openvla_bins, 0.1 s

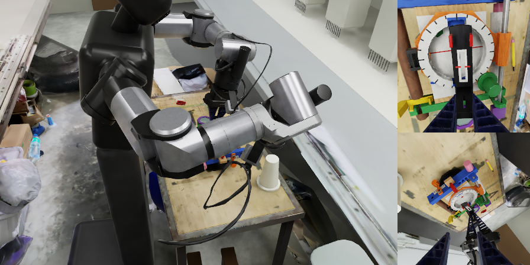R 119 8 968, -30 29 91, -90 -40 -16, 33. L 57 -42 1249, -21 81 55, -94 -2 -34, 18. Camera 905, 0 -79 -62

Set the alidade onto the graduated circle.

128 128 128 128 128 128 84 129 132 133 128 127 127 0
